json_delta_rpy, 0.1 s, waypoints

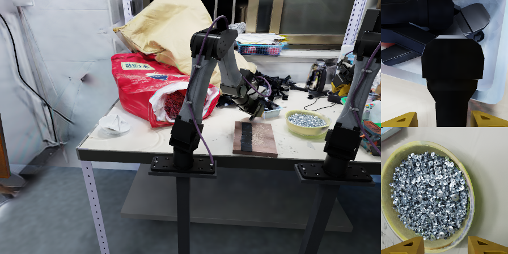R 328 -338 164, 23 42 -88, 13 -91 -40, 24. L 394 -49 35, 53 -55 -64, -72 -69 0, 31. Camera -678 155 521, 88 7 -47, 8 -100 0

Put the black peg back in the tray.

{"right": {"position": {"x": -0.5, "y": 0.3, "z": 0.1}, "rotation": {"roll": 0.0, "pitch": 0.7, "yaw": 0.6}, "grip": 0.27}, "left": {"position": {"x": -2.7, "y": -1.2, "z": -3.2}, "rotation": {"roll": -0.1, "pitch": 0.1, "yaw": -0.5}, "grip": 0.35}}
